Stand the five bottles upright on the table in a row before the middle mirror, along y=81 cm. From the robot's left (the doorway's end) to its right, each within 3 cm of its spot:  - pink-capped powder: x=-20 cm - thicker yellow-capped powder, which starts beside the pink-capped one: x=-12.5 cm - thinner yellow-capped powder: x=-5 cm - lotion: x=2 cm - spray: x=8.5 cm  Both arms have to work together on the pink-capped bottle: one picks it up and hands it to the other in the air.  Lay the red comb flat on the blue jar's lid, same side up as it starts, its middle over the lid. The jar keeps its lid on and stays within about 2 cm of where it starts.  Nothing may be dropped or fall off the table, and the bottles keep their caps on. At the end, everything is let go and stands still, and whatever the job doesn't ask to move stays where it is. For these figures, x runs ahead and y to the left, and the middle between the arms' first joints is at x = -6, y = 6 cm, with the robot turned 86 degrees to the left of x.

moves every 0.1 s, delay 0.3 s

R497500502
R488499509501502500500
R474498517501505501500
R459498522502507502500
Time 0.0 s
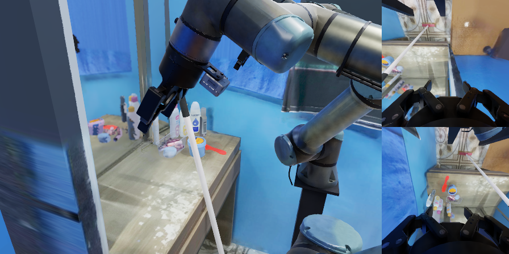C524 R546563536456588518463501407087 L480560382456588520460501408088

R446499522503509503500
R436500518503509505500
R432501512503509507500
R435503505502508507500
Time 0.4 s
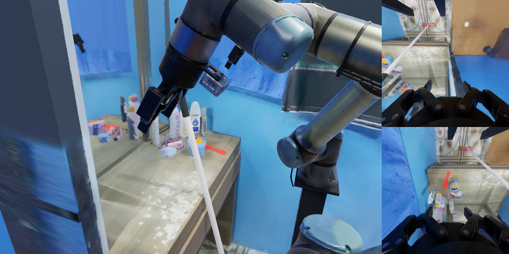C524 R536563542456587523458502410087 L480560382456588520460501408088

R445503499501507507500
R463502497500505505500
R483500498500502503500
R495499500
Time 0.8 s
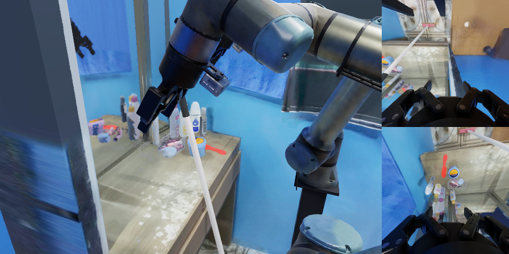C524 R512564545453583531448502415087 L480560382456588520460501408088

hold
hold
hold
R499500501
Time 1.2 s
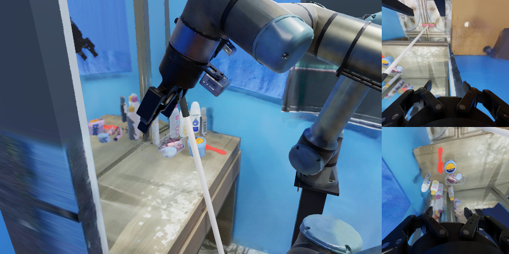C524 R506564545451581532445500416087 L480560382456588520460501408088

R498502503498503499500
R495504507496507499500
R492507511494511498500
R490509514493513498500
R488512517491516498500
R486515520490520498500
R484518521490522497500
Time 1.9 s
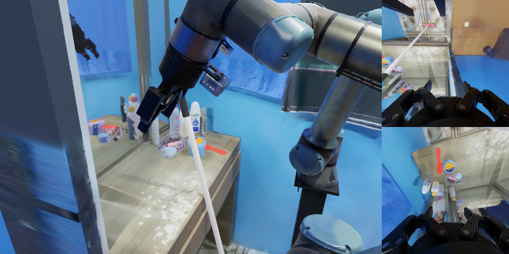C524 R504566547455583532438497422087 L480560382456588520460501408088

R482520522491524496500
R481522523491526496500
R480525524492528496500
R480527523493528495500
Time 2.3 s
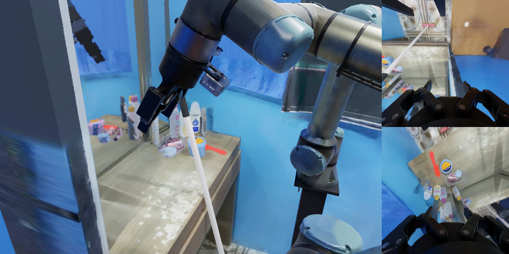C524 R498571555466588532420491441087 L480560382456588520460501408088

R480529522495528495500
R479529522496528495500
R480531521498528496500
R480531519500527496500
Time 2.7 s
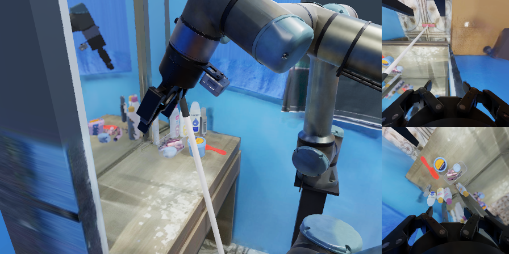C524 R491580563482593532404491472087 L480560382456588520460501408088

R481532517501526496500
R482530515502524496500
R483529514503523496500
R485528511504520496500
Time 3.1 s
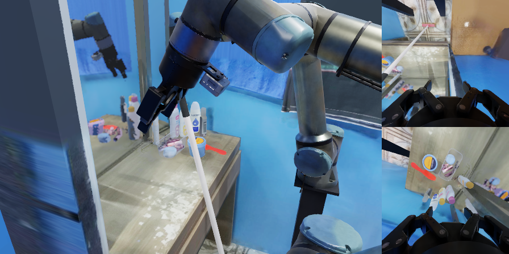C524 R484591571499594534400496507087 L480560382456588520460501408088

R486525510504518497500
R489522508504515498500
R491518506503512499500
R494514504502509499500
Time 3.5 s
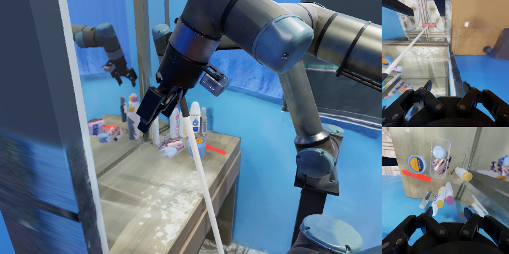C524 R478602576513593536406500535087 L480560382456588520460501408088

R496508502501505499500
R498504501
hold
hold
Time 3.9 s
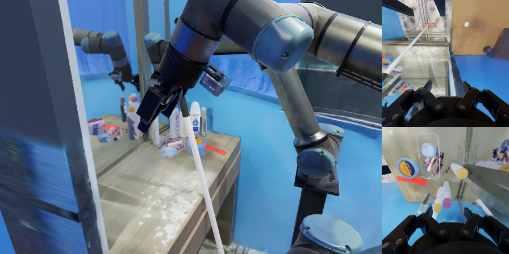C524 R475608578520591536412500548087 L480560382456588520460501408088

hold
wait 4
R501505502500500500474
R503510503500500500474
R505514505500500500475
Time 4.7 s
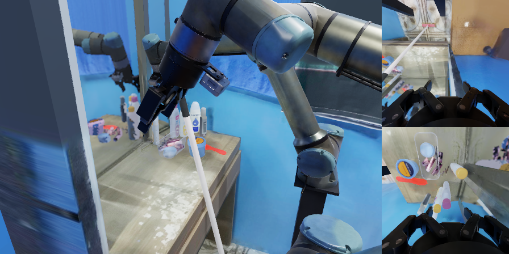C524 R475608578521591536413500549087 L480560382456588520460501408088

R506515505500500500490
R505514506
R505514505
R505513506
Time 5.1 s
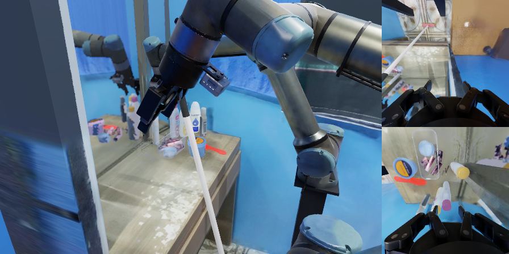C524 R475612579520591537413500549061 L480560382456588520460501408088

R506515505
R504510504
R504510503
R503510504
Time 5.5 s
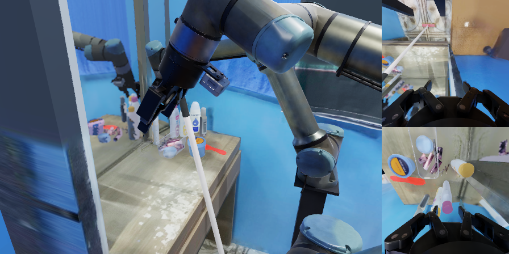C524 R477616581520591537413500549061 L480560382456588520460501408088

R504510504
R503506502500500499460
R502502501500500499460
R501501500500500499460
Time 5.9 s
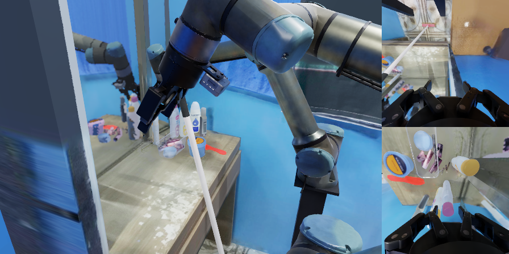C524 R478620582520591537413500549061 L480560382456588520460501408088

R500500500500500500460
R501500500500500500463
R501500501500500500463
R500496501500500500463
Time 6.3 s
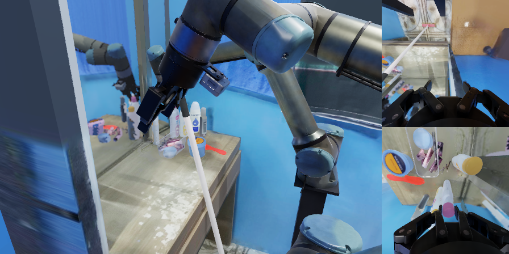C524 R478621583521591537413500549037 L480560382456588520460501408088

R498492501
R497488501
R496488501
R496488501
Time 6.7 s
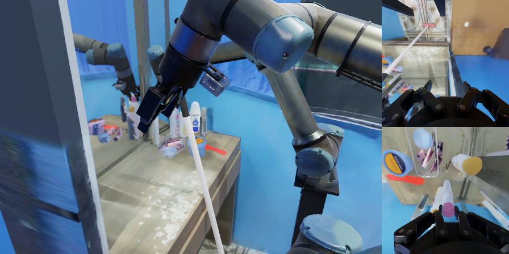C524 R478620583521591537413500549036 L480560382456588520460501408088

R496488501
R496488501
R496488501
R497492501
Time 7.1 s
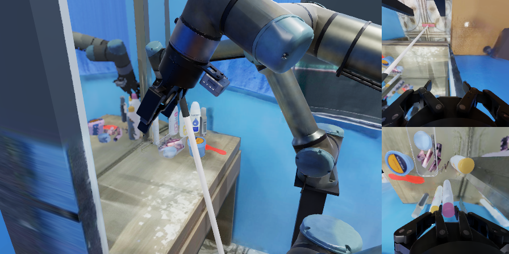C524 R477616583521591537413500549036 L480560382456588520460501408088

R499497500
hold
hold
hold
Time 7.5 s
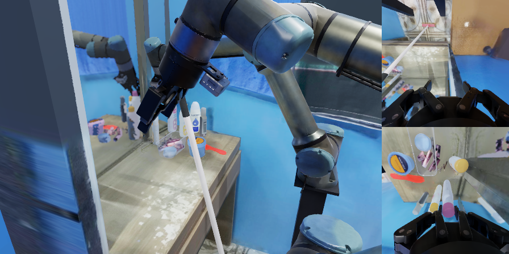C524 R475612584521591537413500549036 L480560382456588520460501408088

R488467465500492500490
R474406399500476500490
R476411407500478500490
R488418414500480501490
R498468465500492500490
R499474472500493500490
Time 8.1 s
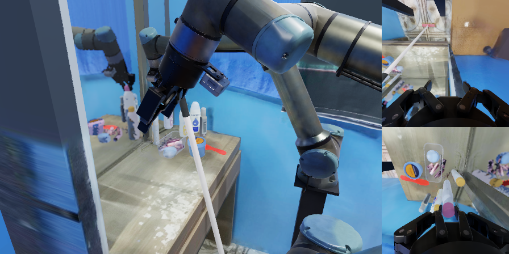C524 R470595564515591540406501534036 L480560382456588520460501408088

R501497501
hold
hold
hold
